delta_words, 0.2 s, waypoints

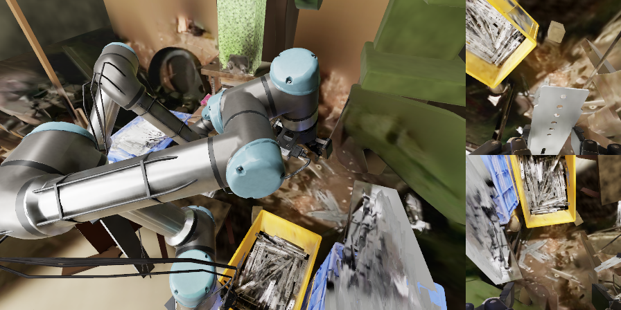R 189 418 471, 30 88 37, -78 0 63, 87. L 82 771 877, 58 80 14, -23 0 97, 50. Camera 831, 0 68 73, 100 0 0

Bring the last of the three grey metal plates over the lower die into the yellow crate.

R open 1 L right 30 down 70 near 90 cw 5 tipleft 1 close 10
